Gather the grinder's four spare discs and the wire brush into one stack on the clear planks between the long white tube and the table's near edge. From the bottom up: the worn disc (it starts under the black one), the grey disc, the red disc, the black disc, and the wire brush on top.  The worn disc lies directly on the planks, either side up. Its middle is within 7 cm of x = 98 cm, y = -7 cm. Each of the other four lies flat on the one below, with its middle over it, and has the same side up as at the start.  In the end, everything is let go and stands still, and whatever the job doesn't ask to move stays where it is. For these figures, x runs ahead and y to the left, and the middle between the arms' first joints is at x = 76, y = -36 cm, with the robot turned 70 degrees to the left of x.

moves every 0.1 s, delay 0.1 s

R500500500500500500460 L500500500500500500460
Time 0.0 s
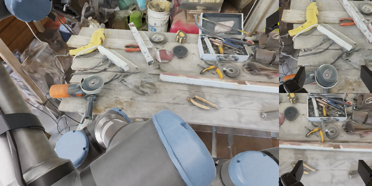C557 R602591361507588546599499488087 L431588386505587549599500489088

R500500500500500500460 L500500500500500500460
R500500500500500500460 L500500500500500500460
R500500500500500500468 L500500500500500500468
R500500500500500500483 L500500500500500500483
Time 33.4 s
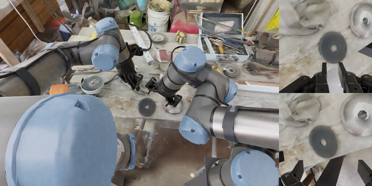C557 R509663347474595516580531449087 L486663362527595483580469449021

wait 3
R500500502
R502501505501499500500
R506501511501498498500
R510502516501496497500
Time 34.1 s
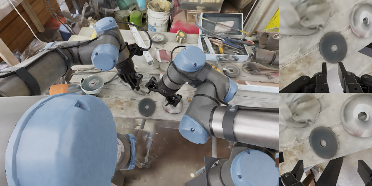C557 R509663348474595517581531450087 L486663363526595484580469448021

R514503522502495496500
R518504526502494495500
R522504530502493494500
R527505534502492493500
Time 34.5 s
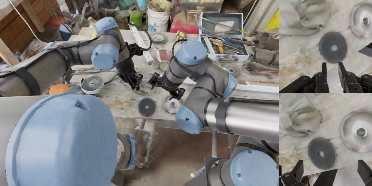C557 R514664356478596518585527456087 L486663363526595484580469448021

R532507536502491493500
R536508539501490493500
R541509540501490493500
R545510541500489493500
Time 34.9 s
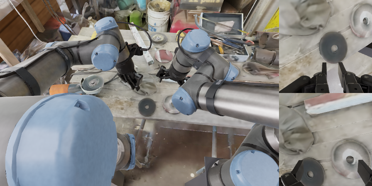C557 R526666369485597517592520467087 L486663363526595484580469448021

R551512540500489492500
R555513539499488492500
R560514536498488493500
R563515534497487493500
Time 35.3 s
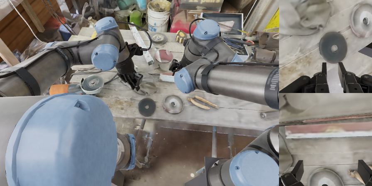C557 R544670384492598516597511480087 L486663363526595484580469448021

R566516531497487494500
R568518528497487494500
R569518523497488496500
R569519519496488496500
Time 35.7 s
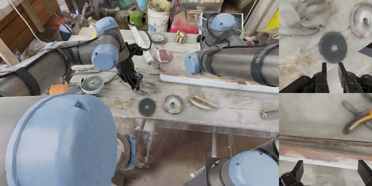C557 R568676395497599511600503496087 L486663363526595484580469448021

R569519514496489497500
R567519511495489497500
R564518507496490498500
R559517504496490499500
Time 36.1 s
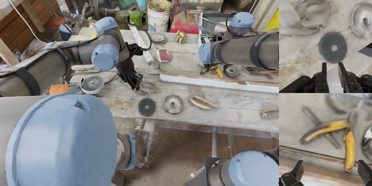C557 R593682400500600506599500510087 L486663363526595484580469448021

R555516500497491499500
R548514499497492500500
R541513497497494500500
R533511497498495500500
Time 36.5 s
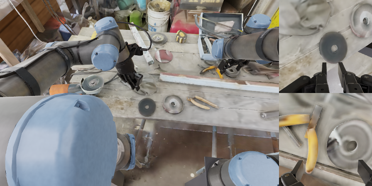C557 R612688401500600502598499521087 L486663363526595484580469448021

R524509497498496500500
R516506498
R507503499
R502501499
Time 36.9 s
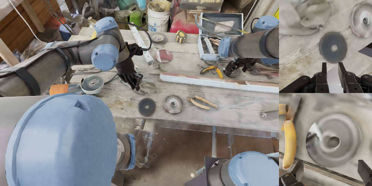C557 R620690400500600500597500525087 L486663363526595484580469448021

hold
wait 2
R502503500500498500500
R503506500500496500500
R504508501500494500500
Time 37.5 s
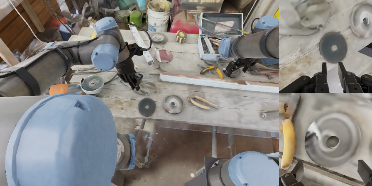C557 R620691400500600500596500526087 L486663363526595484580469448021

R504508500500495500500
R503505500500497500500
R501504500
R500505499
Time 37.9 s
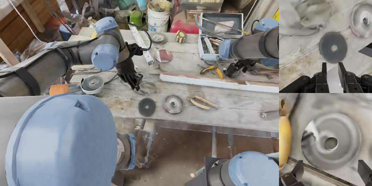C557 R621693400500600500595500532087 L486663363526595484580469448021

R500506499
R500506499
R500506499
R500505499
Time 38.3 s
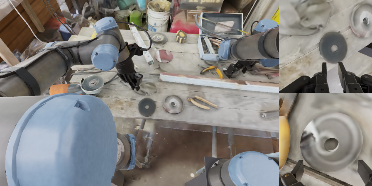C557 R621694400500600500595500532087 L486663363526595484580469448021

R500505499
R500504500
R500505499
R500503499
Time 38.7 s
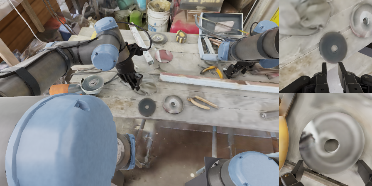C557 R621696400500600500595500532087 L486663363526595484580469448021

R500502500
R499502501
R499502502
R499502502
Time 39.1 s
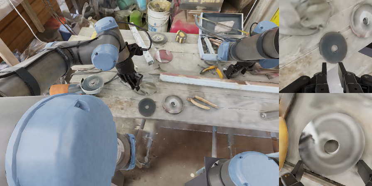C557 R621696400500600500595500532087 L486663363526595484580469448021

R499501502
R499500502
R499500503
R499500502
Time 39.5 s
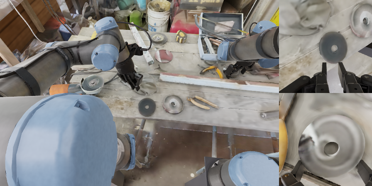C557 R621696401500600500595500532087 L486663363526595484580469448021

R499501502
R499500501
R499500501500500500485
R499500501500500500485
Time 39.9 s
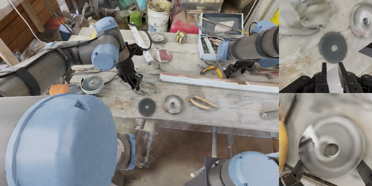C557 R621697402500600500595500532087 L486663363526595484580469448021

R499500501500500500485
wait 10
R500498500
R500495500
R500489500
R500483500
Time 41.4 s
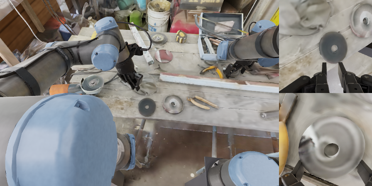C557 R621696402500600500595500532087 L486663363526595484580469448021

R500473501
R500466501
R500454501
R500448500
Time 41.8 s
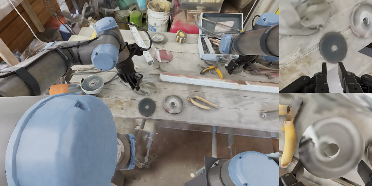C557 R621687402500600499595500532087 L486663363526595484580469448021

R500453500
R500463501
R500481500
R500490501
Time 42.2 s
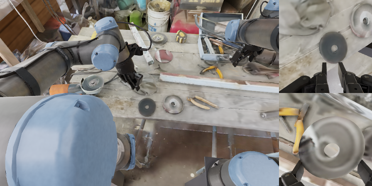C557 R621672402500600500595500532086 L486663363526595484580469448021

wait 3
R496499500
R483501499
R463504497500501500490
R443507494500502500490
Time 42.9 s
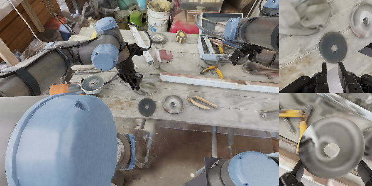C557 R617671402500600500595500531086 L486663363526595484580469448021

R427510490500504500490
R416512483500504500490
R410513475500505500490
R408514465500504500490
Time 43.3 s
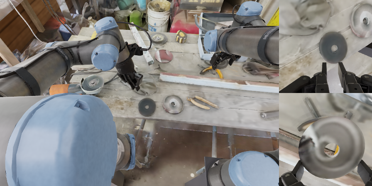C557 R591675397500600500596500527086 L486663363526595484580469448021

R410515457500505500490
R415516450500505500490
R421516444500505500490
R431516441501505500490
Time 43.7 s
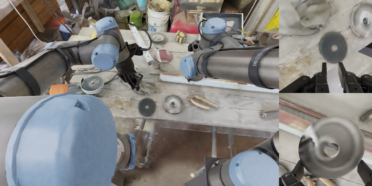C557 R558680382500600499598500521086 L486663363526595484580469448021

R442516441501504500490
R454515445500504500490
R465513450500504500490
R474511458500503500490
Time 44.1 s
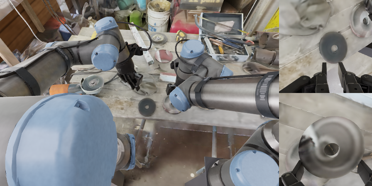C557 R538686361500600500599500516086 L486663363526595484580469448021

R482508468500502500490
R490505481
R496502491
R500501498
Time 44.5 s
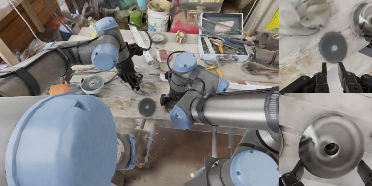C557 R531688350500600500599500514086 L486663363526595484580469448021

hold
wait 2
R501504500
R501508500
R501512500
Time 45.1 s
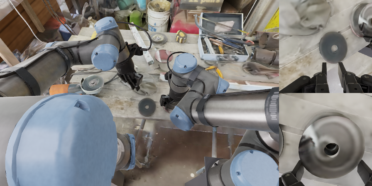C557 R531689350500600500599500514086 L486663363526595484580469448021

R500514500
R500511500
R500507500
R501503499500501500514
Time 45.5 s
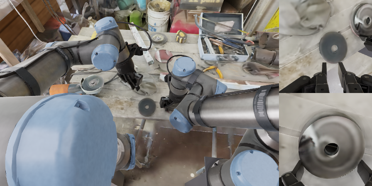C557 R531693350500600500599500514086 L486663363526595484580469448021

R501502499
hold
hold
hold
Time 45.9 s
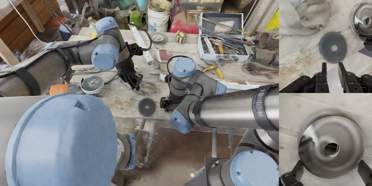C557 R532694350500600500599500513087 L486663363526595484580469448021

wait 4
R500499498
R500499496
R500497495
R501495495
R501492495
R501490496
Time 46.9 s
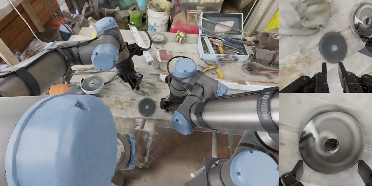C557 R532693348500600500599500513087 L486663363526595484580469448021

R500490497
R500490498
R499493499
R499494499500500500460
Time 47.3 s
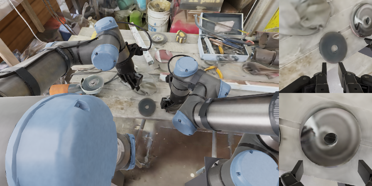C557 R532690347500600500599500513087 L486663363526595484580469448021

R499494499500500500460
R500493498501500500460
R500493499501499501460
R500494499500499500465
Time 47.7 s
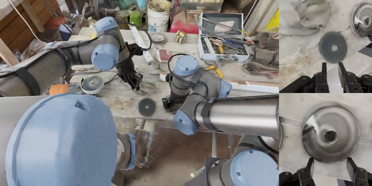C557 R532687347500600500599500513051 L486663363526595484580469448021

R500495499500500500474
R500495499500500500484
R500495499
R500496499
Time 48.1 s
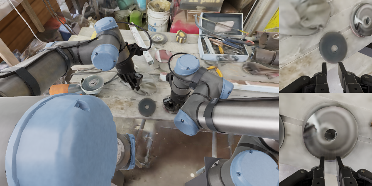C557 R532686346500600500599500513021 L486663363526595484580469448021

R499496500
R499496500
R500496500
R500496499
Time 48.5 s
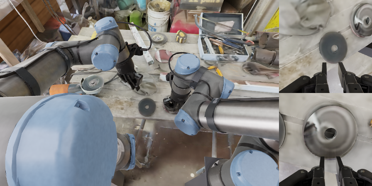C557 R532685346500600500599500513021 L486663363526595484580469448021

R500497499
R499496499
R499497500
R499496500
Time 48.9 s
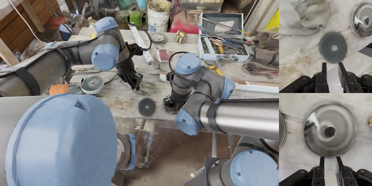C557 R532684345500600500599500513021 L486663363526595484580469448021

R500497500
R500496499
R499497499
R499498500
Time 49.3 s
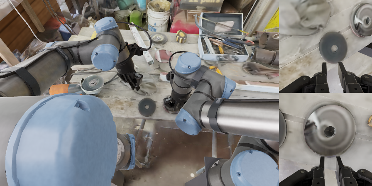C557 R532683345500600500599500513021 L486663363526595484580469448021

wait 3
L501499504
L502495517
L504490536500500501500
L507486556500501502500
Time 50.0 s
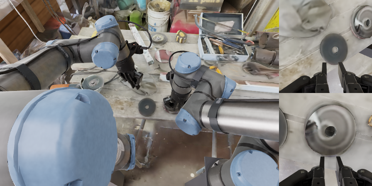C557 R532683345500600500599500513021 L486662366526595484580469448021

L510487571501502502500
L513490584501503502500
L517497592501503502500
L522504598501502502500
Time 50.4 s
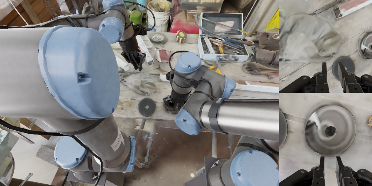C557 R532683345500600500599500513021 L490657392524596484579472446021

L526514598501502502500
L529522596501502502500
L531529589501503502500
L531535579501503502500
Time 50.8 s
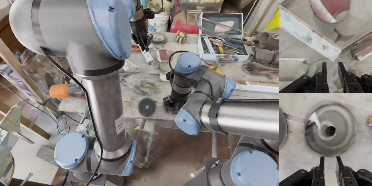C557 R532683345500600500599500513021 L499662428521597485579475444021

L530537567501502502500
L526534554
L521528539501501501500
L513519522
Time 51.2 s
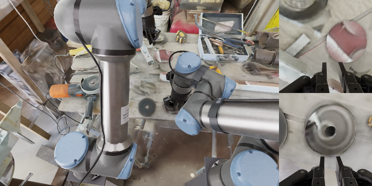C557 R532683345500600500599500513021 L509674452519597486578477442021

L506510509
L501503502
hold
hold
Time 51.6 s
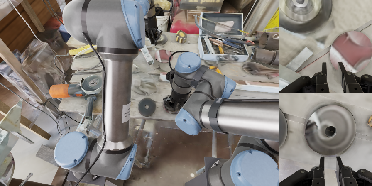C557 R532683345500600500599500513021 L511677455518597487577477441021

hold
R498498505500502500500
R491493522500507502500
R483487546500514504500
R478484572501521506500
R481484594501526507500
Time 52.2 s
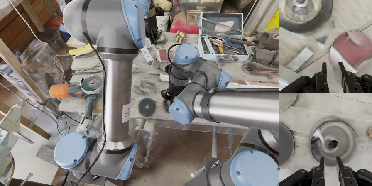C557 R528679356497600500600503503021 L511678456518597487577477441021

R490488612502529508500
R503493623502530508500
R517499624502530508500
R530504617502528508500
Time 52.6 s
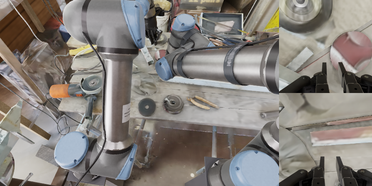C557 R525675396488599506594513468021 L511678456518597487577477441021

R537508602502525507500
R536509579502519505500
R525507549501512503500
R512504521501505501500
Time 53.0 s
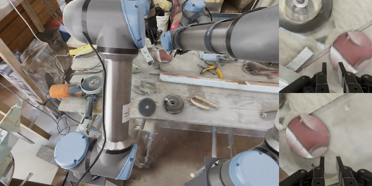C557 R537677431483598513579522443021 L511678456518597487577477441021

R503503505
hold
hold
hold
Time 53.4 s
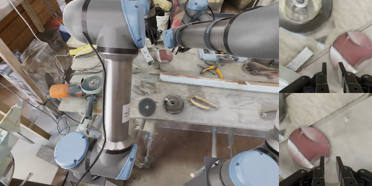C557 R540677434482597514578522441021 L511678456518597487577477441021

hold
R498507500 L502505499
R497512501 L503510498
R496516502 L504514497
R496515502 L504513496
R496513501 L504512496
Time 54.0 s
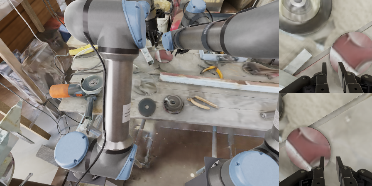C557 R539681435482597514578522441021 L512681455518597487577478441021

R497511501 L503511497
R498508501 L502508498
R498507501 L502507498
R498507501 L502507498
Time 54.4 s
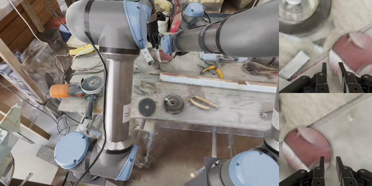C557 R538685435482597514578522441021 L513684454518597487577478441021

R498508502 L502508498
R498508502 L502508498
R498507501 L502507498
R497505501 L502507498
